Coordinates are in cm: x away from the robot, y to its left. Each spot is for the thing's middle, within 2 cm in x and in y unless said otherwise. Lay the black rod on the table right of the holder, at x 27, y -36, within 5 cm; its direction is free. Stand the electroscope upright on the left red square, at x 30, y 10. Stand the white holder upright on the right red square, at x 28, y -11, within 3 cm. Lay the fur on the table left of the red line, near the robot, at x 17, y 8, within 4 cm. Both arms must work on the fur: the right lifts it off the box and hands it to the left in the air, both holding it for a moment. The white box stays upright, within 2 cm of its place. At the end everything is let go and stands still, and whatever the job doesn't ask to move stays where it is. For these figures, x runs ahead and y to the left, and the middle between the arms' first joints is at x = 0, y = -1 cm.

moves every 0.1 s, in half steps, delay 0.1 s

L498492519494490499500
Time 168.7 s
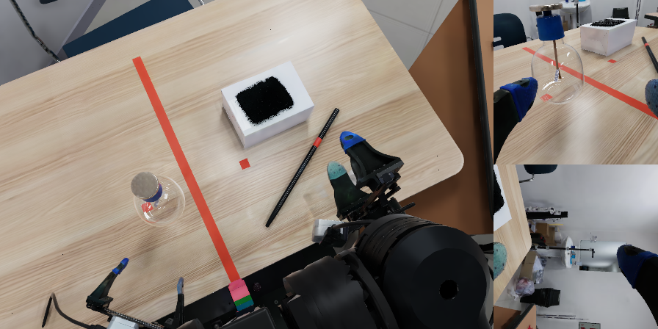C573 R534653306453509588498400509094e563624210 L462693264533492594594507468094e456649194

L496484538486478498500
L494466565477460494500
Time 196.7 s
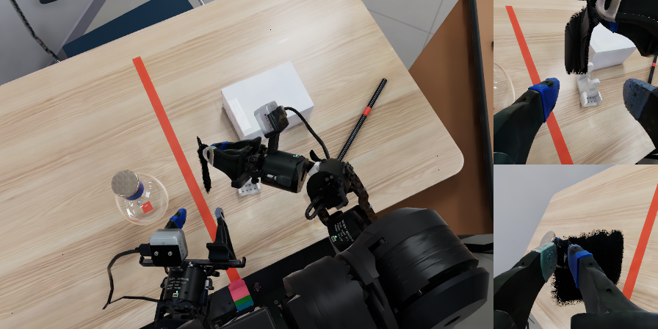C573 R484668309408522532537572559009e555654242 L484673286513527595596471496056e476644186

hold
hold
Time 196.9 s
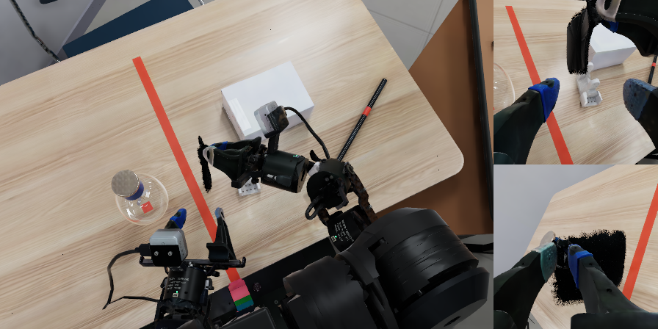C573 R484668309408522532537572559009e555654242 L484673286513527595596471496056e476644186

hold
hold
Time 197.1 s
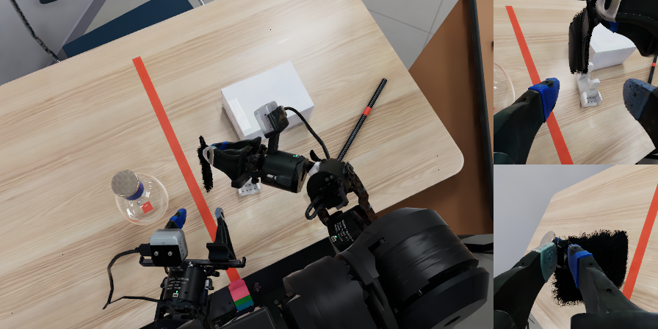C573 R484668309408522532537572559009e555654242 L484673286513527595596471496056e476644186

hold
hold
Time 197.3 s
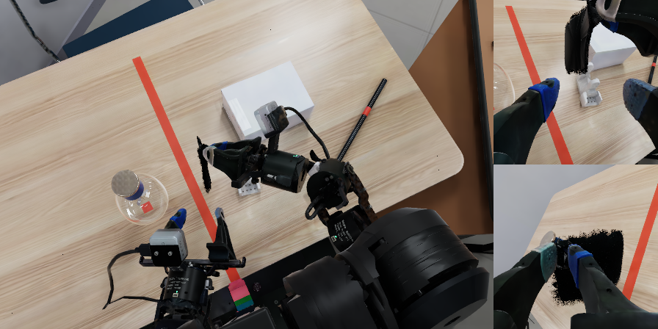C573 R484668309408522532537572559009e555654242 L484673286513527595596471496056e476644186

hold
hold
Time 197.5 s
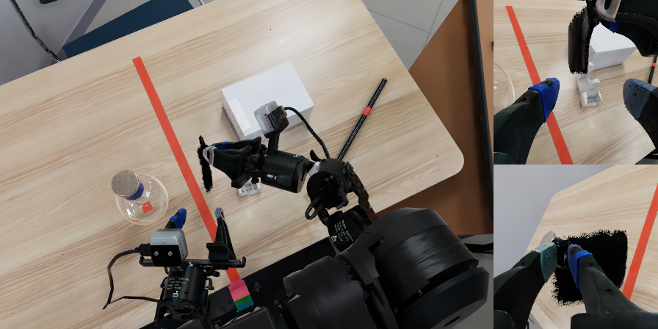C573 R484668309408522532537572559009e555654242 L484673286513527595596471496056e476644186

hold
hold
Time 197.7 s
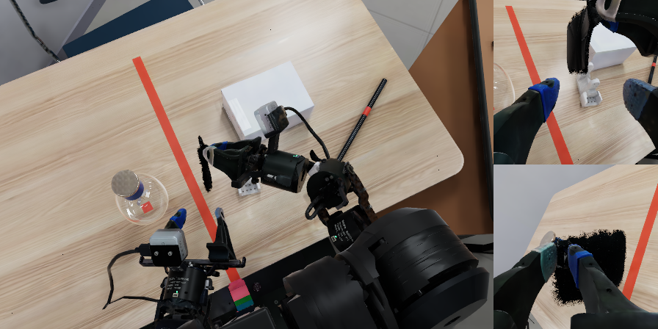C573 R484668309408522532537572559009e555654242 L484673286513527595596471496056e476644186

hold
hold
hold
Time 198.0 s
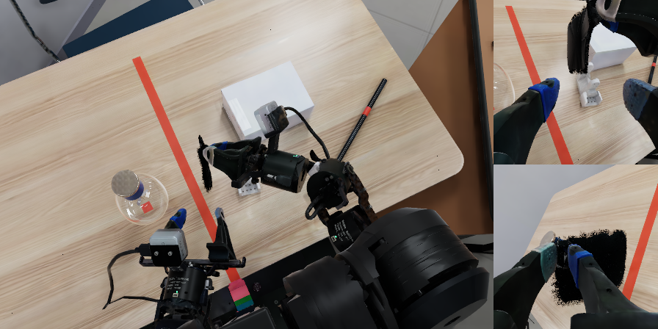C573 R484668309408522532537572559009e555654242 L484673286513527595596471496056e476644186

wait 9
L502508514
L504516530
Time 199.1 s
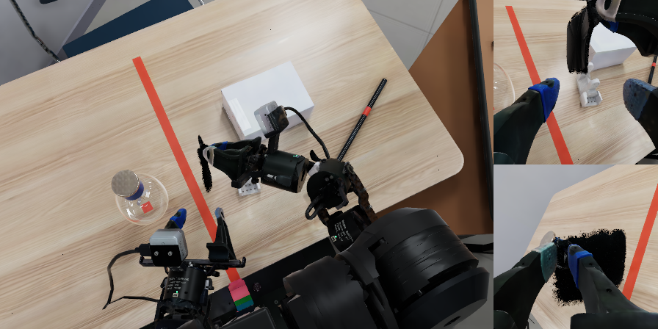C573 R484668309408522532537572559009e555654242 L484673286513527595596471496056e477644186

L506520554
L507522570
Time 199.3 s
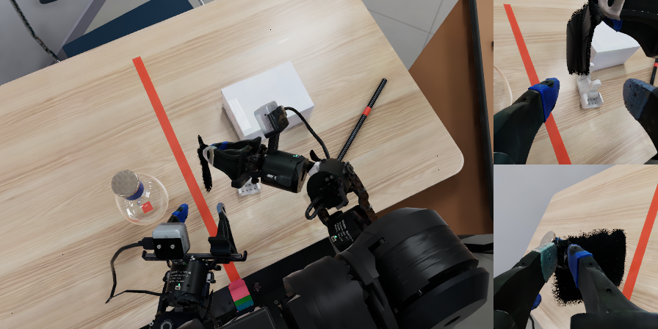C573 R484668309408522532537572559009e555654242 L485675289513528595596471496056e477647189

L504512562
L503504546e479526541
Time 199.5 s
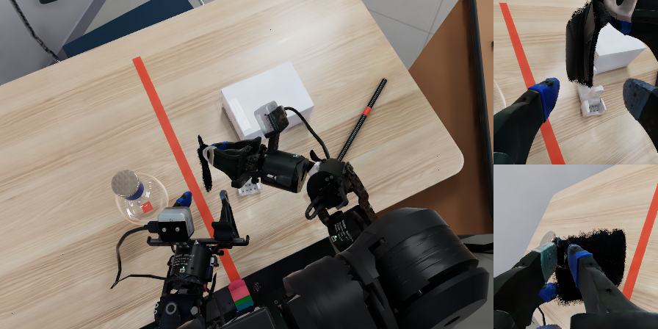C573 R484668309408522532537572559009e555654242 L485678295513528595596471496056e478651195

L501500522e475514519
L503498508
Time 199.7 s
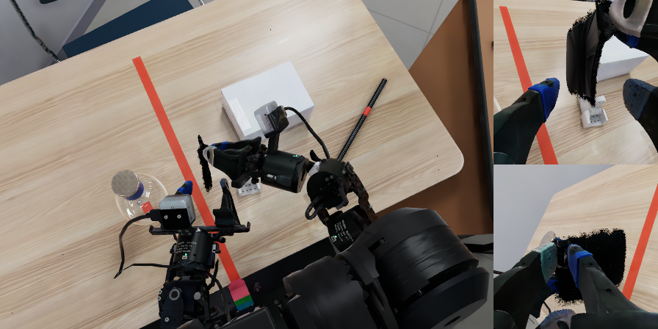C573 R484668309408522532537572559009e555654242 L486678299512527596595470497056e477653198

hold
hold
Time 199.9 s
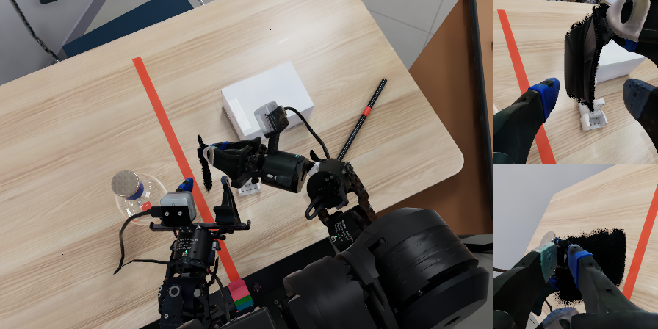C573 R484668309408522532537572559009e555654242 L486678300512527596596471496056e476653199

hold
hold
L499502497499500502460
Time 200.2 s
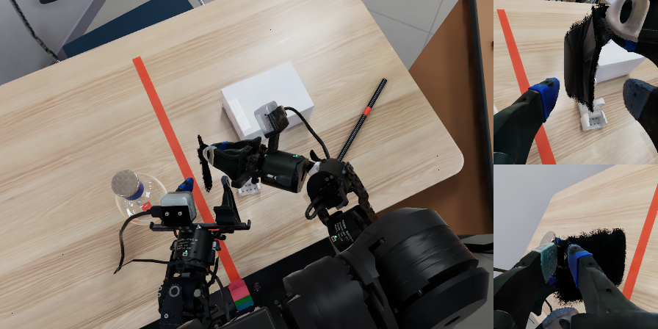C573 R484668309408522532537572559009e555654242 L486678300512527596596471496056e476653199

L499502497499500502460
L501502498498500499460
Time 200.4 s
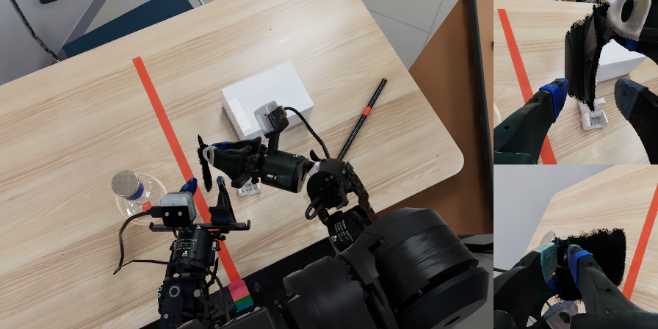C573 R484668309408522532537572559009e555654242 L486678300512527596596471496032e476653199

L501502498498500499478
L500500500500500500491
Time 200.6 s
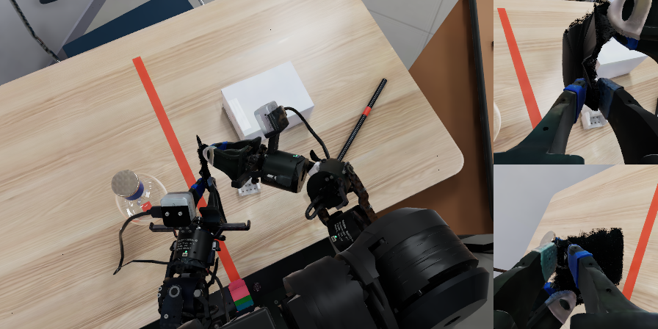C573 R484668309408522532537572559009e555654242 L486678300512527595596471496010e476653199

L500500500500500500491
L500500500500500500491
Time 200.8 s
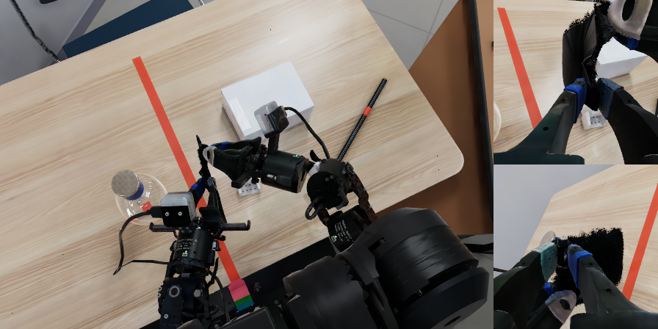C573 R484668309408522532537572559009e555654242 L486678300512527595596471496010e476653199

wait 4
R500500500500498500521
R500500500500498500521
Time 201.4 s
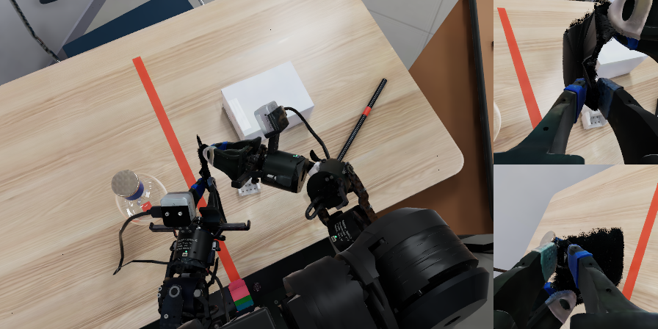C573 R484668309408522532537572559011e555654242 L486678300512527595596471496010e476653199

R500502500500500500514
hold
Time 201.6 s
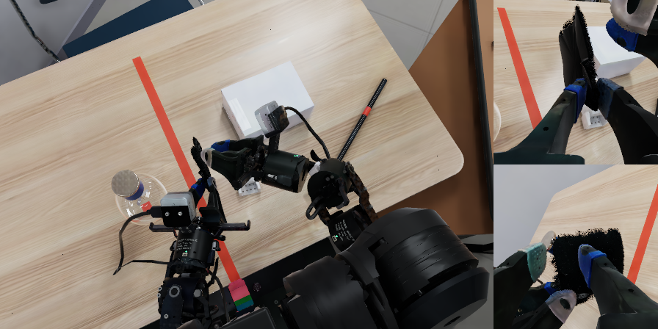C573 R484668309407522531537572559028e556654242 L486678300512527595596471496010e476653199

hold
hold
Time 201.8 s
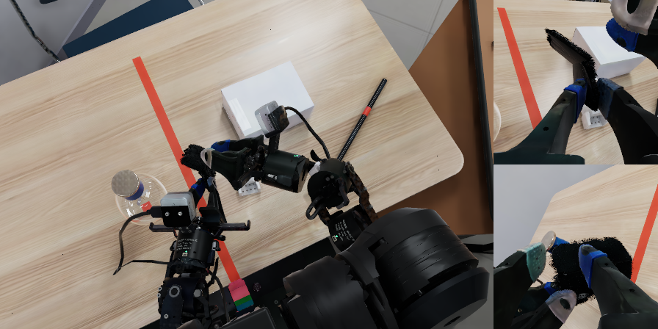C573 R484668309407521531537572559028e556654242 L486678300512527595596471496010e476653199

hold
R511498496 L502506492489498495491
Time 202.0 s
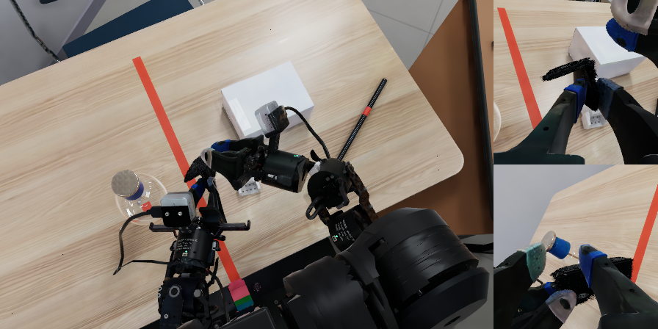C573 R484668309407521531537572559028e556654242 L486678300512527595596471496010e476653199

R521494492 L502512486479494488491
R545484484 L504518473462490478491
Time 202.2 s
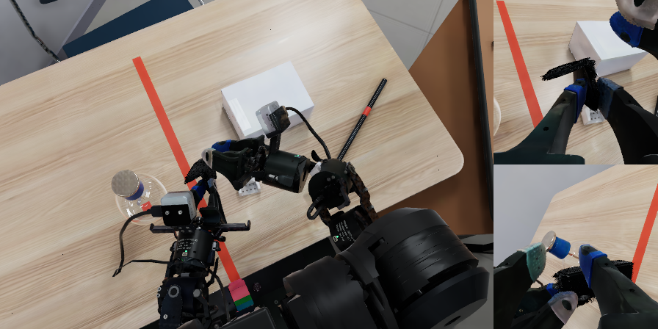C573 R485668308408521532537572559028e556654242 L486680299512532594595470498010e476653198

R564476477e559468477 L506526463446486468491e505498498
R572476474e567458474 L508524460442482464491e498504508
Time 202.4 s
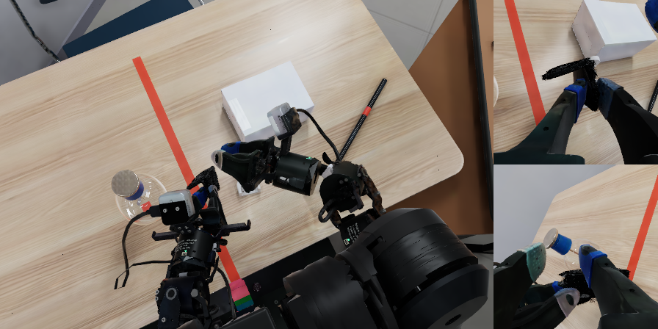C573 R490666307407521532536572559028e560652240 L486683296511547587592462509010e477653198

R570476473 L514522460442486464491
R551482480 L508518464443486467491
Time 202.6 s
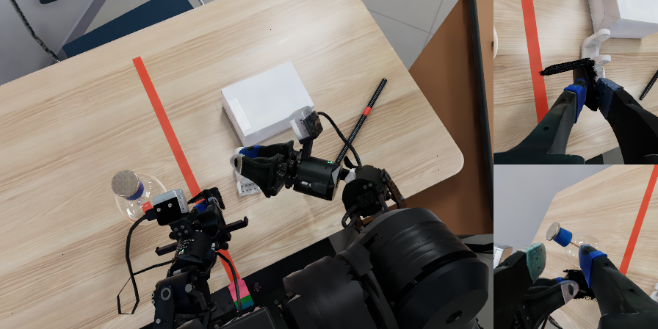C573 R497664304408521532536572559028e567648237 L487686290513565575585454525010e478653199

R535488486 L505516469444484465491
R517492492 L498516475449484467491e486520549
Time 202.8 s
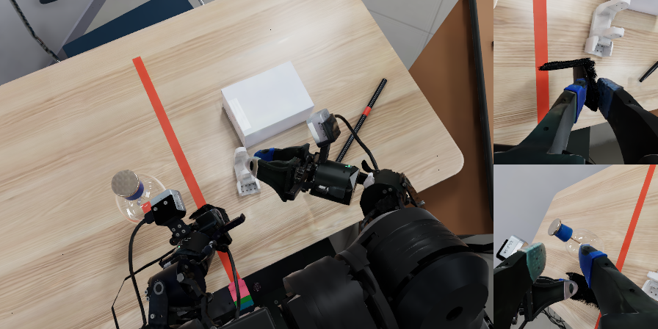C573 R502662303408521532537572559028e570644235 L488689285519579558578452540009e478655202

R506498496 L493516477454486472491e475520548
L467532467484488486491
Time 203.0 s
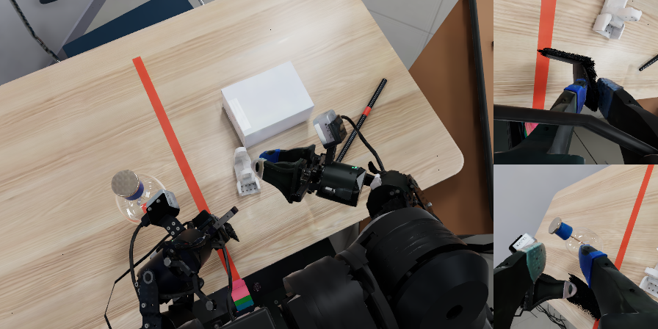C573 R503662302408521532537572559028e571643234 L488691282526586544569452554009e478656206

Re513492506 L445544457512488499491
Re515492507 L442558431511488501491
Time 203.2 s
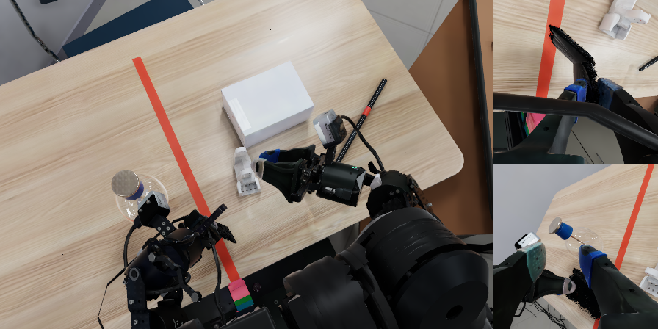C573 R504661303408521532537572559028e572643235 L482694280527584548565448555009e477655203

R497500496 L449560425509490500491
L449558434508488502491
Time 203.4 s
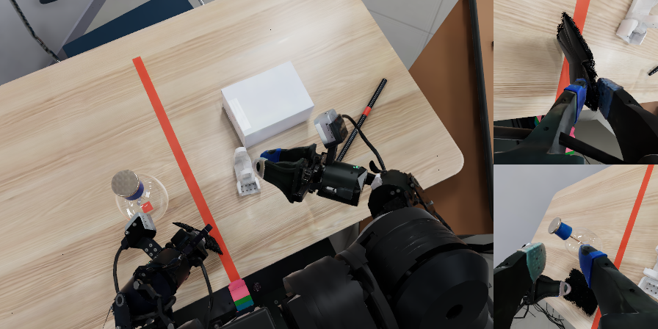C573 R504661302408521532537571559028e573642235 L479698276526581552564445554009e477652197

L453558436506488501491e479468450
L457552445509490500491e476474462
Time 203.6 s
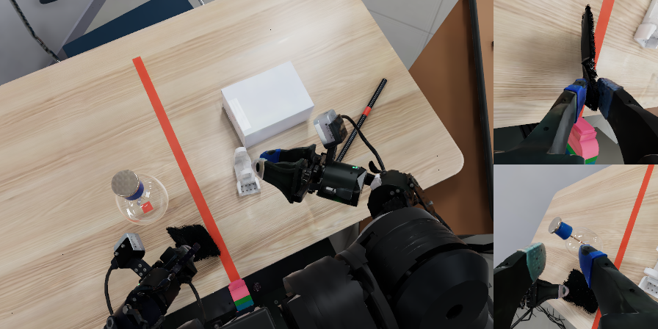C573 R504661302408522532537572559028e573642235 L474703271524578558561442554009e477649192

L456552447508494502491
L467540458504494502491
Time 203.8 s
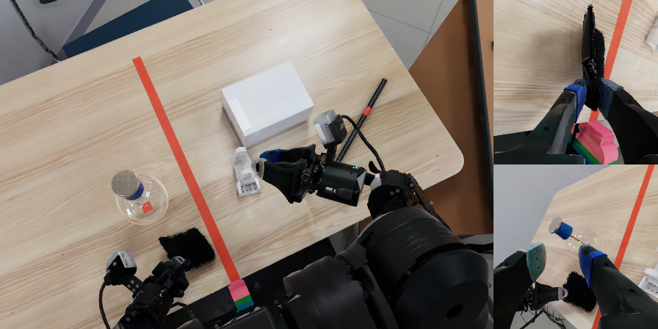C573 R504661302408522532537572559028e573642235 L470707267522575562560439552009e475647189

Re513492506 L475530468502494501491
Re513492506 L488514483
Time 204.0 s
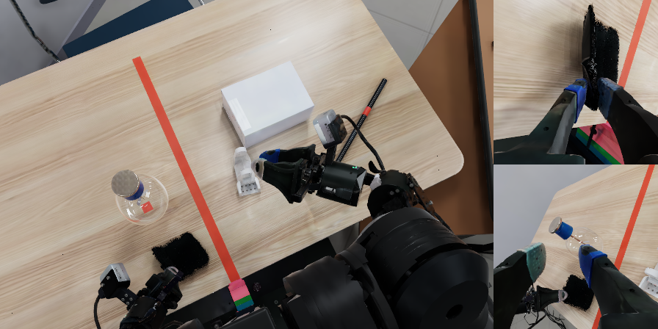C573 R503661302408521532537572559028e573642235 L467711264521574564559439552009e474646188

L494508489
L500502496
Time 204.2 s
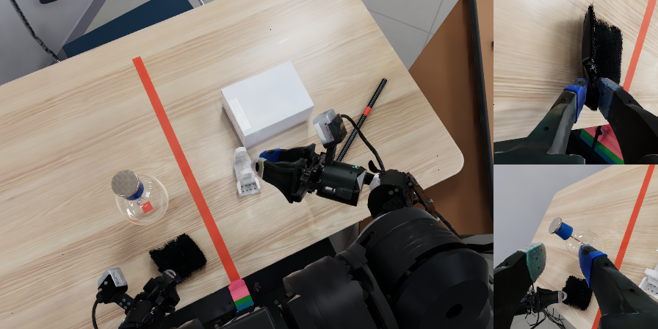C573 R503661302408521532537571559028e574641236 L466712262520574564559438552009e474646188

L500500496
L500500496
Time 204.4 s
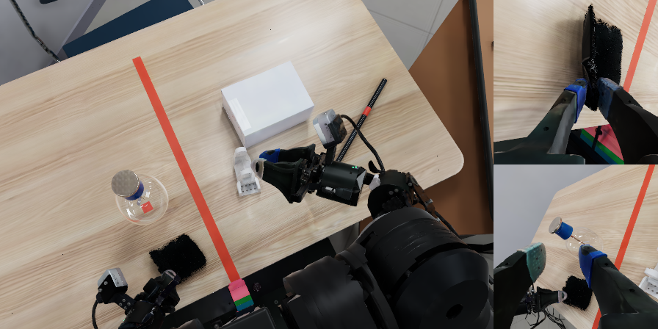C573 R503661302408522532537572559028e574641236 L466712262520574564559438552009e474646187

L500502496
L498502495
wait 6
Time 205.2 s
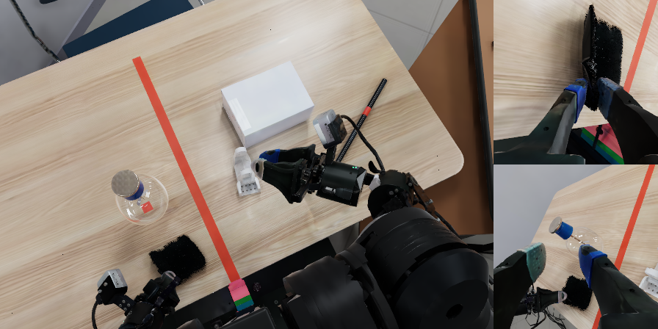C573 R503661302408522532537572559028e574641236 L466712262520574564559438552009e474646187

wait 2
L500500500500500500519
L500500500500500500519
L500500500500500500514
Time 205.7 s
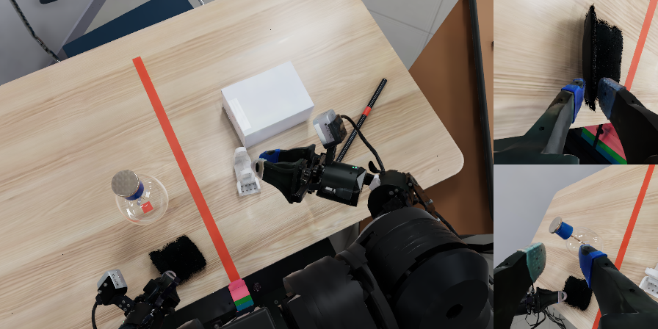C573 R503661302408522532537572559028e574641236 L466712262520574564559438552019e474646187

hold
hold
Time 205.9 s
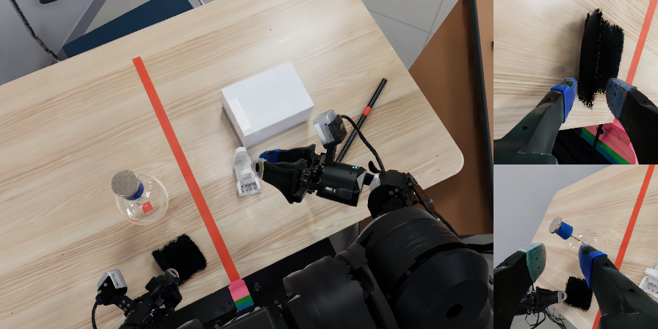C573 R503661302408522532537572559028e574641236 L466712262520574564559438552027e474646187

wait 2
L496494494
L492488488
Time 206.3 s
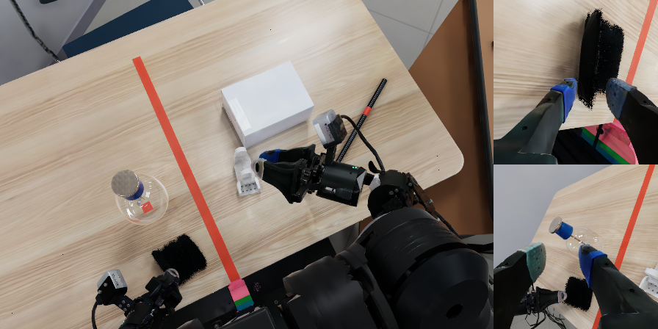C573 R503661302408522532537572559028e574641236 L466712261520574564559438553027e474645187

L486472469
L481460456
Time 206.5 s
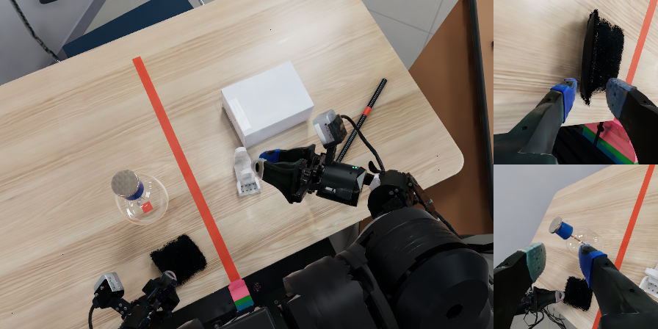C573 R503661302408522532537572559028e574641236 L464710260519574565558438553027e473644185

L480448444
L482440439
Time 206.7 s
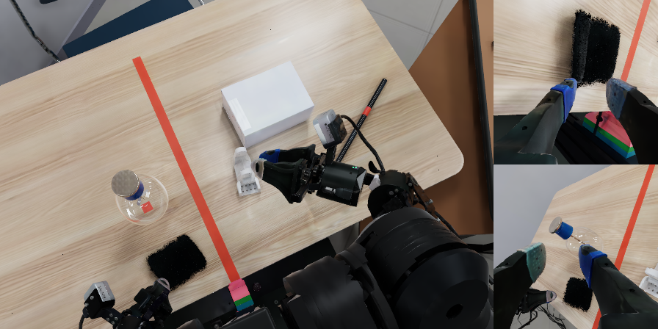C573 R503661302408522532537572559028e574641236 L462705256519573565558438552027e473640182

L489452448
L494470460
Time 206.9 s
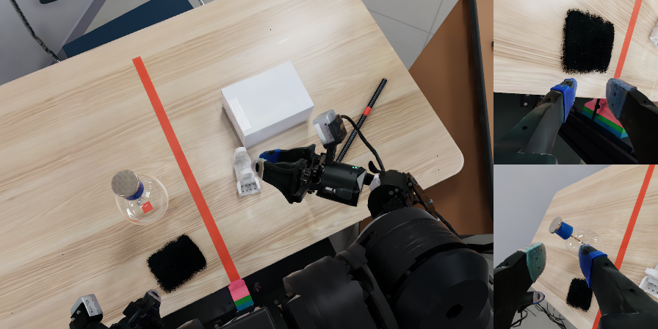C573 R503661302408522532537572559028e574641236 L460699251519573566558438552027e472634178

L501486478
L502496492
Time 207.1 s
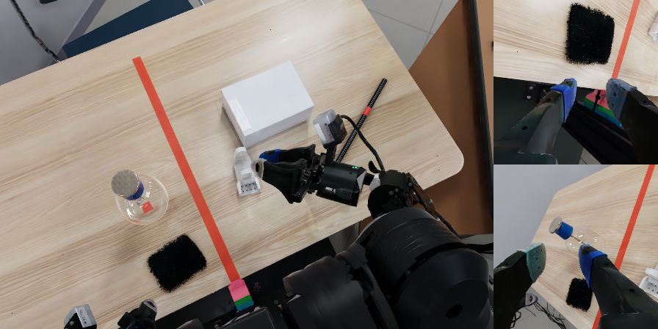C573 R503661302408522532537572559028e574641236 L459697248519574565559438553027e472631175

hold
hold
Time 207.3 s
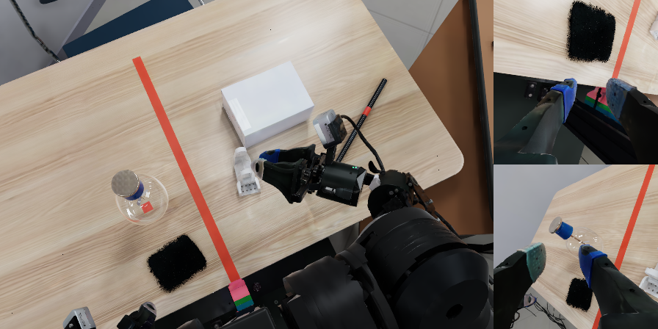C573 R503661302408522532537572559028e574641236 L459697247519574564559439553027e472630175

hold
hold
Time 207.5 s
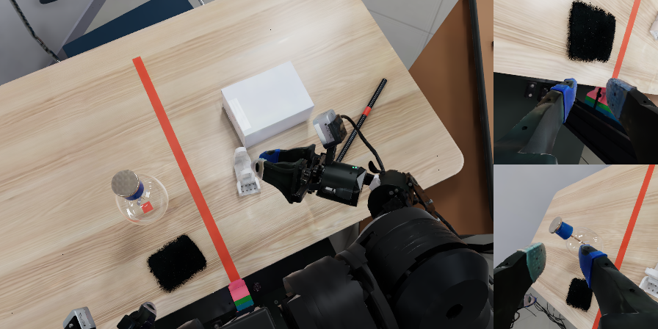C573 R503661302408522532537572559028e574641236 L459697247519574564559439553027e472630175

hold
hold
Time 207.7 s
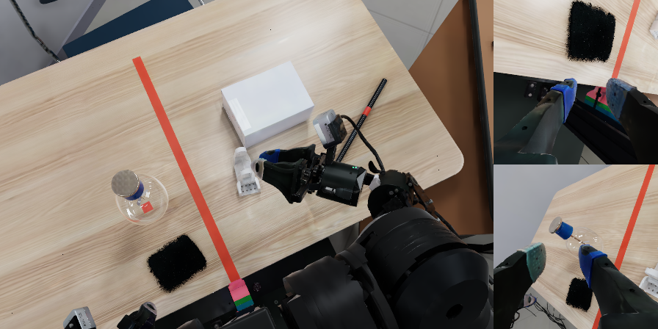C573 R503661302408522532537572559028e574641236 L459697247519574564559439553027e472630175

hold
hold
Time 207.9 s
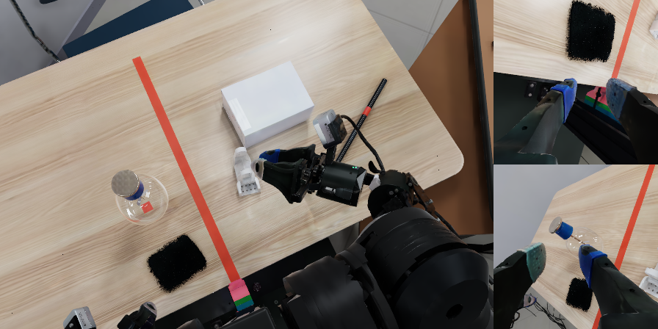C573 R503661302408522532537572559028e574641236 L459697247520574564559439553027e472630175

hold
hold
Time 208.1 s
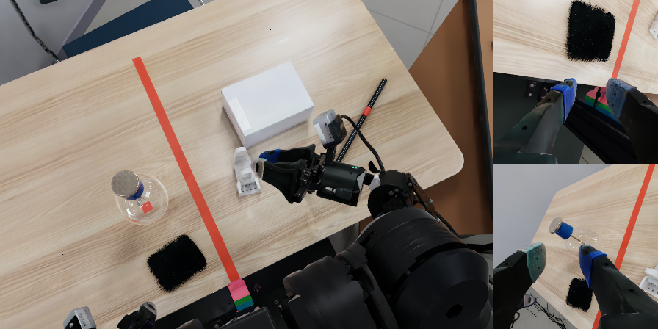C573 R503661302408522532537572559028e574641236 L459697247520574564559439553027e472630175

hold
hold
